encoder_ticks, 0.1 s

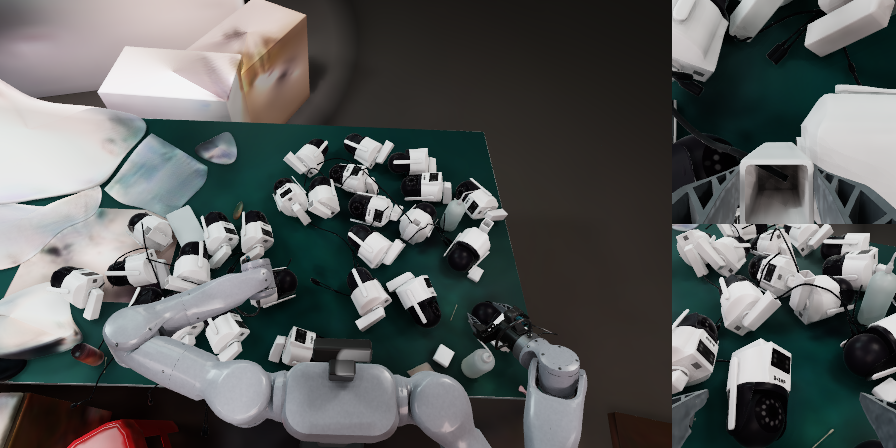R joints 15 56 -9 -127 55 31 51, 256 -396 322, 76 33 -56, 40 -92 0, 82. L joints 0 -20 16 -126 -144 8 87, 358 302 178, 28 36 -89, 40 -89 -23, 36. Camera -112 27 1341, 53 -1 -85, 3 -100 3
2215,2686,1950,598,2671,2404,2623,82,2051,1825,2228,612,404,2144,3033,36

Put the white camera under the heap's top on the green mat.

2215,2686,1950,598,2671,2404,2623,82,2004,1697,2267,582,358,2039,3066,0
